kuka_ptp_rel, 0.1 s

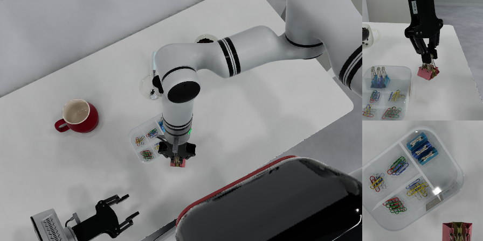R joints 71 100 -142 -78 82 75 111, 240 -18 109, -17 12 -98, -62 -79 1, 15. L joints -11 -86 124 55 -127 -73 124, 207 150 97, -1 -84 -54, -100 1 0, 42. Camera 124 46 806, 27 -18 -95, -55 -83 0

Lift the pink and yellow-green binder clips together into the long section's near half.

R: PTP_REL {A1 -0.71, A2 -0.60, A3 0.30, A4 -0.12, A5 -0.36, A6 -0.37, A7 3.09}
R: GRIP(0.0)
L: GRIP(42.1)
